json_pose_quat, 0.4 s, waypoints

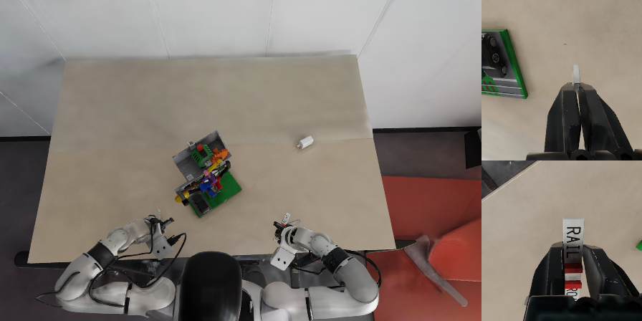R 204 -163 80, 25 24 -94, 37 87 32, 14. L 208 197 97, 23 -13 -96, -52 82 -24, 4. Camera 26 -43 1092, 38 1 -92, 4 -100 1
{"right": {"position": [0.204, -0.163, 0.080], "rotation": [0.099, 0.205, 0.963, 0.147], "gripper": 0.014}, "left": {"position": [0.208, 0.197, 0.097], "rotation": [0.092, -0.284, 0.949, -0.098], "gripper": 0.004}}

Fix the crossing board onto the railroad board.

{"right": {"position": [0.210, -0.155, 0.091], "rotation": [0.135, 0.111, 0.967, 0.184], "gripper": 0.000}, "left": {"position": [0.207, 0.146, 0.118], "rotation": [0.067, -0.199, 0.964, -0.162], "gripper": 0.000}}
